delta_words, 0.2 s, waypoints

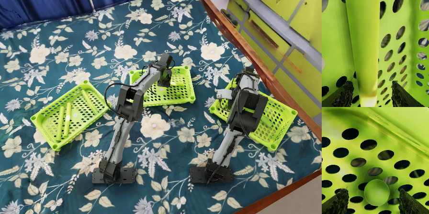R 359 919 516, -2 100 6, 16 -5 99, 52. L 17 931 685, 22 90 37, 17 -41 90, 43. Camera 966, -2 88 48, 100 2 0

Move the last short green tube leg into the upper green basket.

R down 9 away 4 tipright 1 open 1 L left 12 down 10 away 2 tipnear 1 ccw 2 tipleft 3 open 1
